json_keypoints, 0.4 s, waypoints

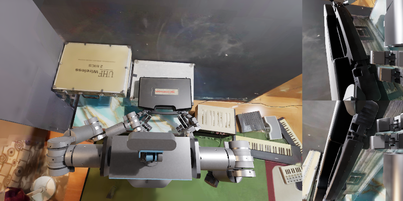R 322 -251 215, 90 43 8, 16 -48 86, 37, tips -108 -49 144, -122 -91 146, -95 -105 145, -51 -80 44, -35 -101 42. L 326 36 214, 84 -53 9, -25 -54 -81, 39, tips -108 57 141, -121 102 140, -91 112 142, -47 84 41, -28 103 41. Camera -13 3 1482, 34 0 -94, 2 -100 1
{"right": {"points": [214.4, -303.4, 205.8, 317.5, -237.4, 190.3, 326.7, -265.1, 239.8], "thumb": [-107.7, -49.4, 143.6], "index": [-122.3, -91.2, 145.5], "middle": [-95.0, -105.1, 145.4], "ring": [-50.8, -79.7, 43.5], "little": [-34.6, -101.1, 41.6]}, "left": {"points": [225.4, 99.7, 202.8, 319.1, 20.2, 190.4, 333.6, 51.6, 237.7], "thumb": [-107.6, 56.7, 141.2], "index": [-121.0, 101.8, 140.2], "middle": [-91.1, 111.9, 142.1], "ring": [-46.5, 83.5, 41.2], "little": [-28.4, 103.5, 41.1]}}

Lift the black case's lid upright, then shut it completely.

{"right": {"points": [193.7, -308.4, 204.4, 293.8, -232.7, 169.9, 309.7, -281.3, 257.0], "thumb": [-105.1, -32.5, 154.0], "index": [-149.9, -118.0, 151.8], "middle": [-128.5, -139.6, 152.1], "ring": [-50.9, -79.7, 43.1], "little": [-34.8, -101.3, 41.2]}, "left": {"points": [204.8, 101.9, 201.5, 293.4, 10.9, 172.9, 318.2, 65.3, 254.0], "thumb": [-106.7, 41.3, 150.7], "index": [-143.6, 127.2, 147.4], "middle": [-121.1, 147.5, 148.5]}}
